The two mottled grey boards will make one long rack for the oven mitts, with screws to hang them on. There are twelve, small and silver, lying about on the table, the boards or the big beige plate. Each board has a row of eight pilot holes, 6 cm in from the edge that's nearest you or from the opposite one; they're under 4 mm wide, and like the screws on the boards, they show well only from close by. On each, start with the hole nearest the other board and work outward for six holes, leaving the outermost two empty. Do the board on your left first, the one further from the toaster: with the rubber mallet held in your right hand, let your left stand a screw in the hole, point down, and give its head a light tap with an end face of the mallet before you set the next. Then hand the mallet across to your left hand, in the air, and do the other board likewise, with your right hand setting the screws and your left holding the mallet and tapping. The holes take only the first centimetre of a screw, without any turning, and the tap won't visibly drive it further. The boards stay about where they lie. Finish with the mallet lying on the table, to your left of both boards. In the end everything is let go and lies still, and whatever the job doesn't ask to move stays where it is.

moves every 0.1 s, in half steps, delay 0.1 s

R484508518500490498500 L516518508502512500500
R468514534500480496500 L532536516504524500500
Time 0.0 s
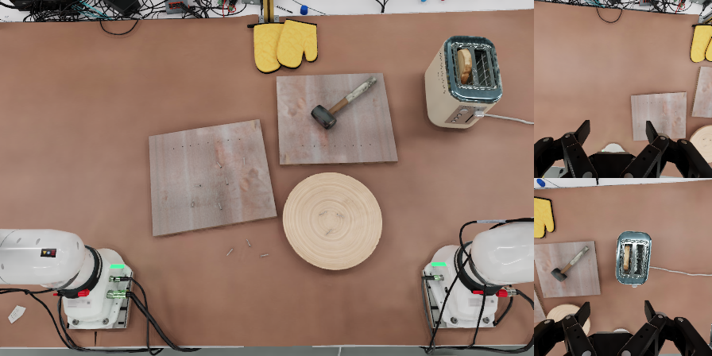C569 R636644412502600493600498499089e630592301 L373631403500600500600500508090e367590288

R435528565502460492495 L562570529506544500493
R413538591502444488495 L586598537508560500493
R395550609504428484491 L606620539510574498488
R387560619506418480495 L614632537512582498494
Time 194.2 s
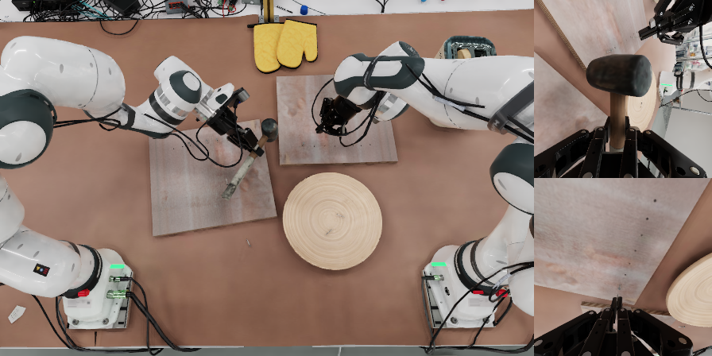C569 R532735379452587490529505404006e595600300 L487729357568559456549419467026e389606319

R498580480488502498494
R500572480490502498494
R500560480490500500494
R502550478490500500494
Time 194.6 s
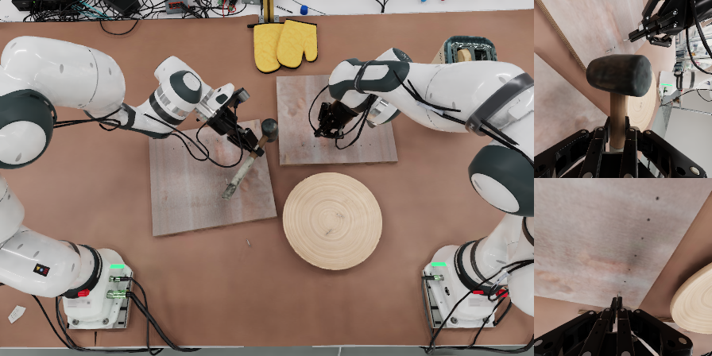C569 R532740379453588490529504404006e591603301 L487728357568559456548419467026e389606319

R502546478490500500494
R502542478490502500494
R502542476490502500494
R502544476490502500494
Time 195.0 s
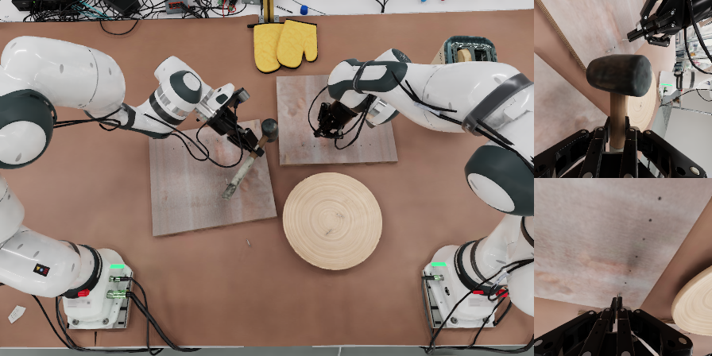C569 R531741379453588489528504404006e590604302 L487728357568559456548419467026e389606319

R506542480492500498494
R506532486
R504518494
hold
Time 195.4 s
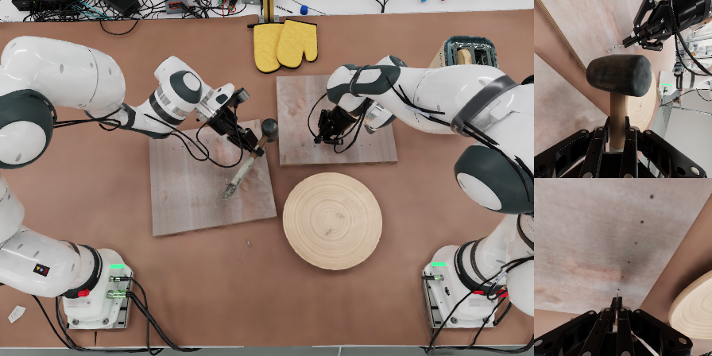C569 R532747376454588486529499404006e588606303 L487728357568559456548419467026e389606319

R496492502
R496488502
R498490500
R500492498
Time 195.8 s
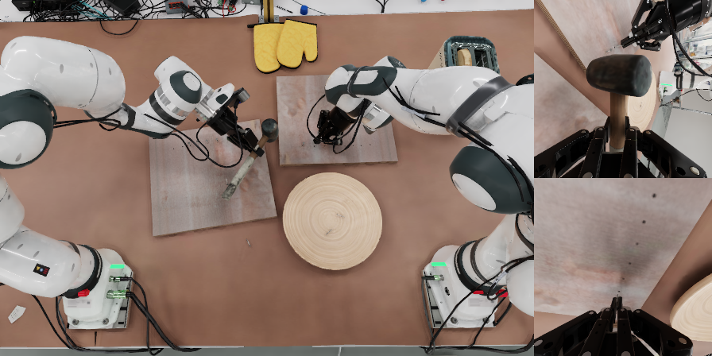C569 R532747377454588486529500404006e587606303 L487728357568559456548419467026e389606319

R502492498
R502492496
R502492496
R502494496
R502494496
R502496496
R504498496
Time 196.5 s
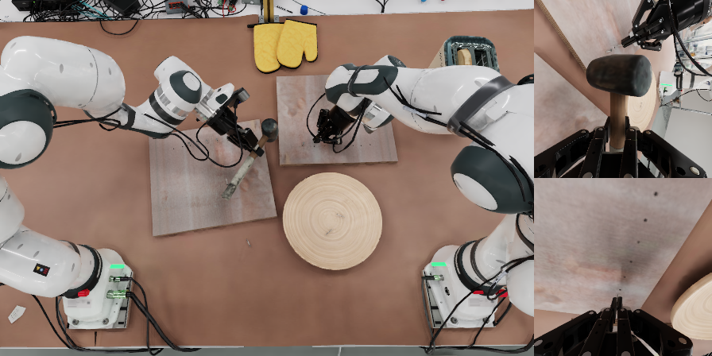C569 R531746377453587486529500404006e587606303 L487728357568559456548419467026e389606319

R504500494
R504500494
R504500496
hold
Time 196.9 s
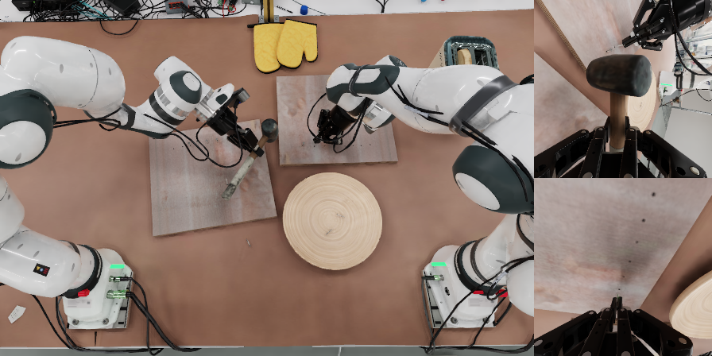C569 R532746376453587486528500404006e587606303 L487729357568559456549419467026e389606319

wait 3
R500504500
R500506498
R500506498
R500508498
R500508500
R500508500
R498508500
R498508502
R498508502
R498510502
R498510502
R498510502
R498510502
R498510502
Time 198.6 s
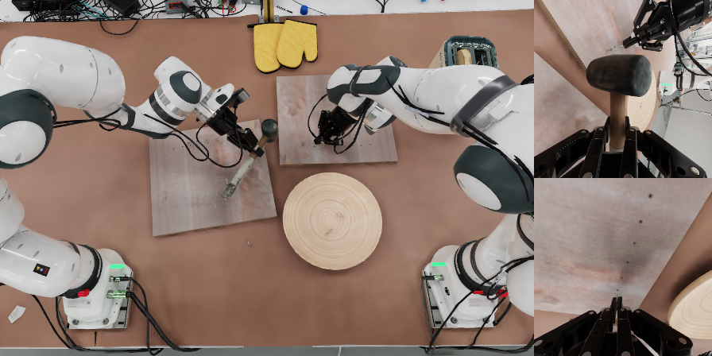C569 R532746376453587486529500404006e588605303 L487729357568559456549419467026e389606319

R500510504
R500510504
R500508506
R498504506
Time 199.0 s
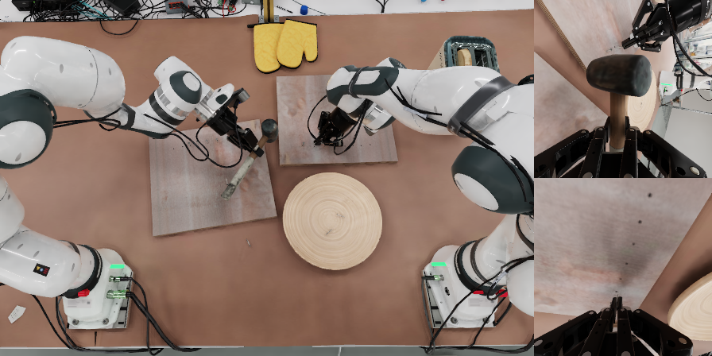C569 R532747375454587486529499404006e587606303 L487729357568559456549419467026e389606319

R498500508
R496498508
R496498506
R498500504
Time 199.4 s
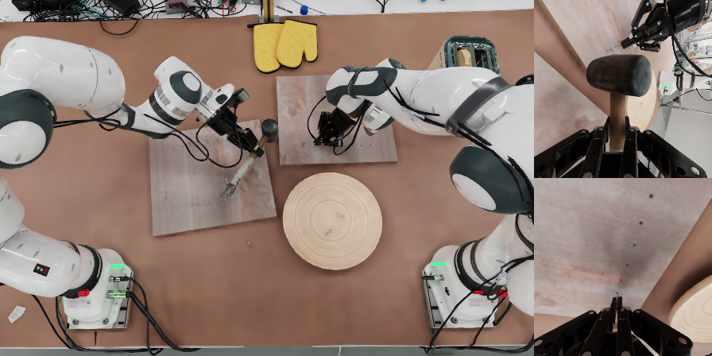C569 R532748376454588486529500404006e587606303 L487729357568559456549419467026e389606319

hold
hold
R500504500
hold
hold
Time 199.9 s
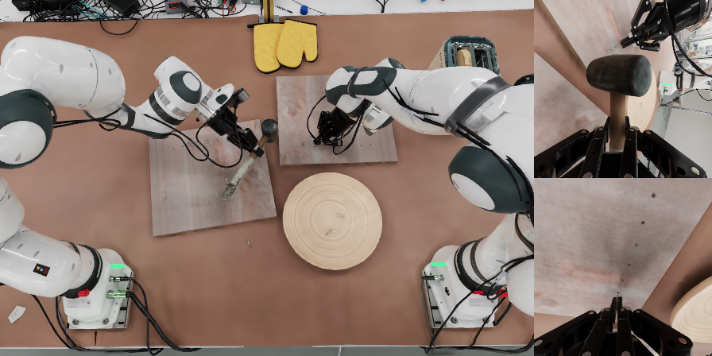C569 R532748376454588486528500404006e586607304 L487729357568559456549419467026e389606319

hold
R500500500
R500502500
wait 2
R500502500
R500502500
R500504500
R500506500
R500508500
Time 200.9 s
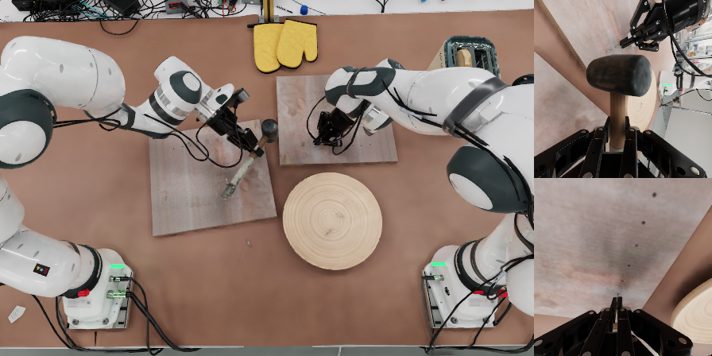C569 R532749376454587486528500404006e586607304 L487729357568559456549419467026e389606319

R500510500
R500510500
R500510500
R500508500
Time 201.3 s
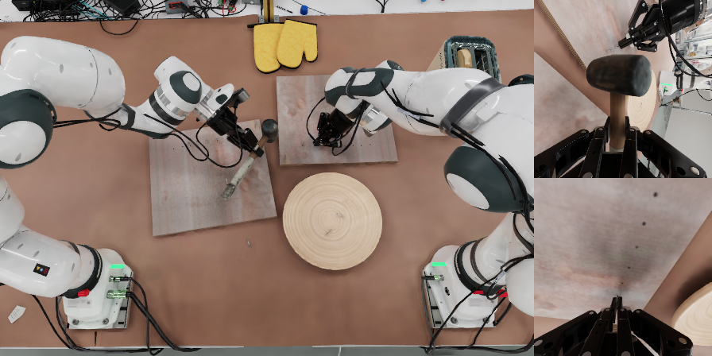C569 R532750376454587486528500404006e585608304 L487729357568559456549419467026e389606319

R500504500
hold
hold
hold
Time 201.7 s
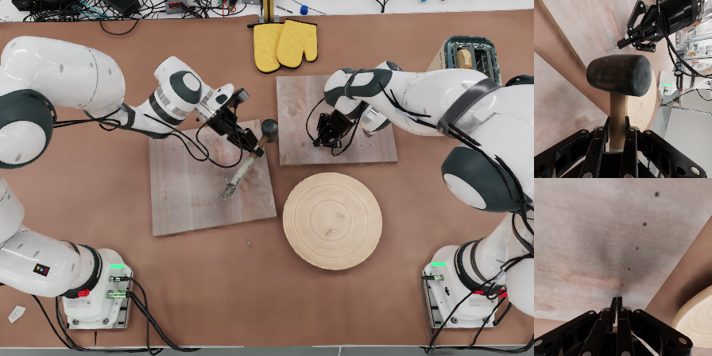C569 R532751376454588486528500404006e585608305 L487729357568559456549419467026e389606319

R500498500
R500496500
R500492500500500502514
R500490500500500500512
R500474500500500500512
R500460498
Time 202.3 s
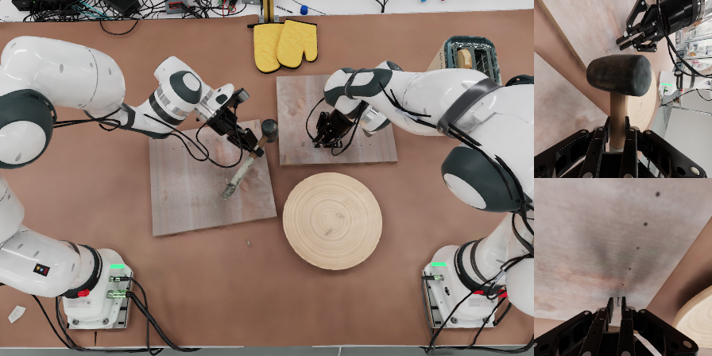C569 R532750376453587486529500404018e585608305 L487729357568559456549419467026e389606319

R502442498
R504428494
R506422488
R504424482
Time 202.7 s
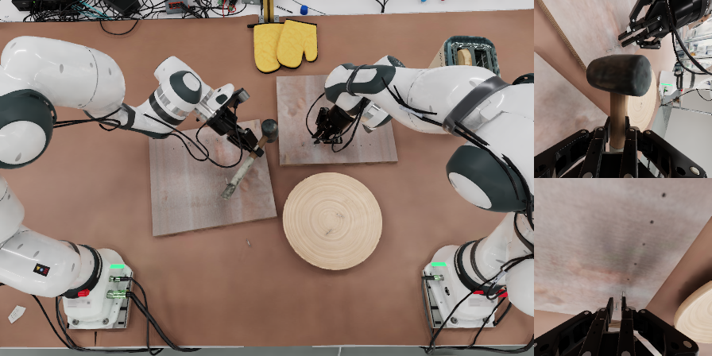C569 R531745379453588488529502404018e587606304 L487729357568559456549419467026e389606319

R506434464496496496500
R510446448498490490500
R511448418502476478500
R509444396506466470500
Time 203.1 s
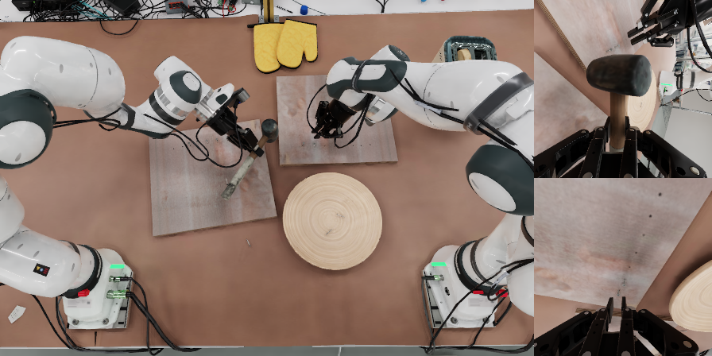C569 R531738377457589486534502406018e592602300 L487729357568559456549419467026e389606319

R501440374514456464500 L520502500
R495438360518448462500 L542502500498502502490
R489442354524442462505 L582504503498504502490
R487448352528440464505 L616506507496506502490
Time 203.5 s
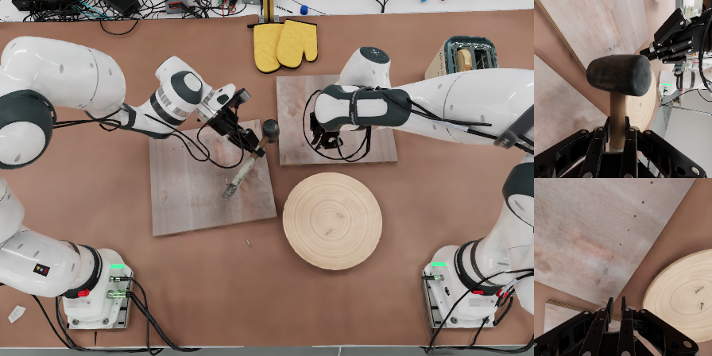C569 R529731361482597487559500419019e599597293 L489727356567559455549420467026e390606320

R483458358534438468507 L648516511494508502490
R479468364536438470500 L666528514492508502490
R471478372540436474500 L662540517492506502490
R463486376542436476500 L652548521492506500490
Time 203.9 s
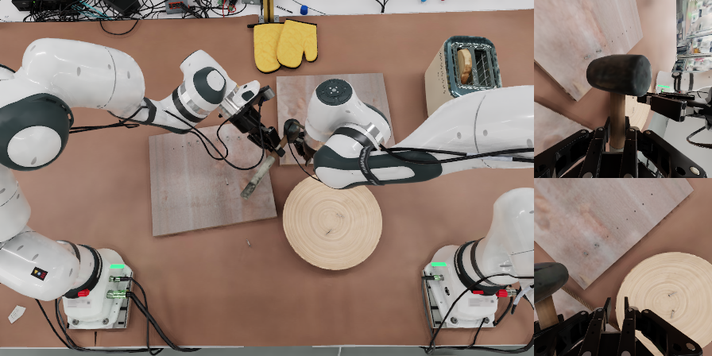C569 R523726342502600503582500443026e606593287 L508725355563560452550420466026e397611322

R457494384544436478500 L618554523494504500490
R451500390548438480500 L588554523
R445508399550438484505 L554546520
R439516407552438488505 L532538518
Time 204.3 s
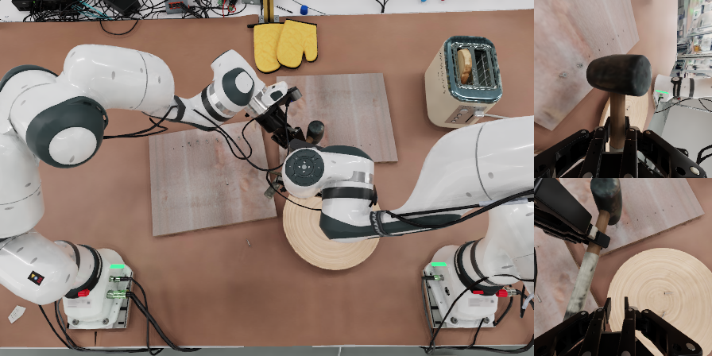C569 R514726324506596528597501475026e604593282 L521729356563559449550420467026e404620327

R429528415554440492507 L520530514
R419534423554440496500 L516526510
R405540429554442502500e421536439 L514524508
R395544433554442508500e415544437 L514526506
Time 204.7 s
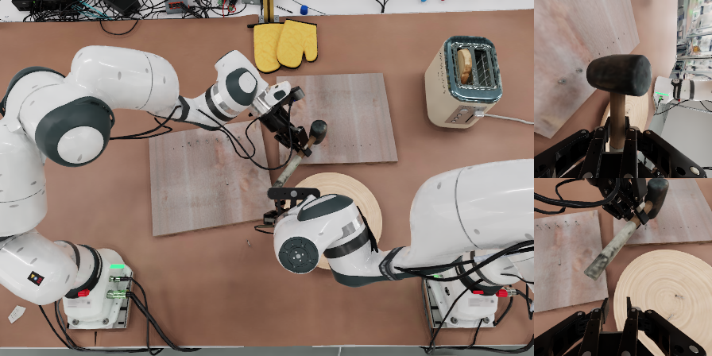C569 R505730310496585552600500507033e597596274 L522729357563559449549419467026e405622328

R395546439548446512500 L512524506
R396548445544448514500 L510520504
R402544453538454514500 L508512502
R406540457534458516500 L504504502
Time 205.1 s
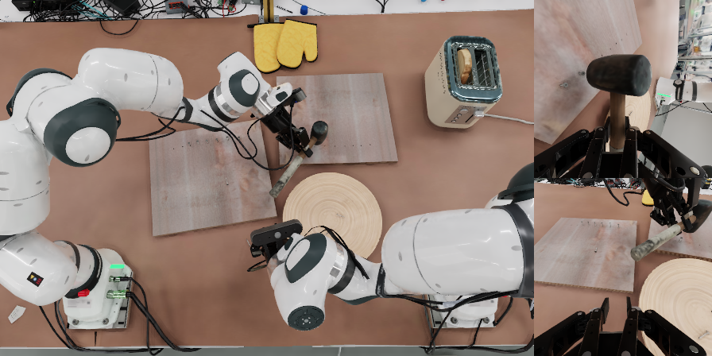C569 R491737301477571566594499534033e586602266 L524733358563559449550420468026e407624329

R416538461528464516505
R424538465524468516505 L496492500
R442540475518476514500 L494492498
R454540482512482512500 L494494496
